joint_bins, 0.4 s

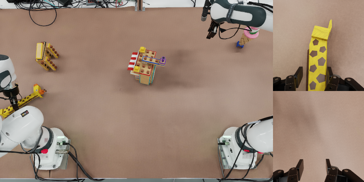R joints 18 12 -6 -114 3 127 -62, 580 -395 202, 0 1 -100, 96 -29 0, 50. L joints 42 2 -7 -159 46 139 -127, 194 766 35, -44 26 -86, 80 55 -24, 54. Camera -89 23 1038, 35 1 -94, 0 -100 -1

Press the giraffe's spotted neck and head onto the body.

128 128 128 128 128 128 128 140 128 128 128 128 129 129 127 32
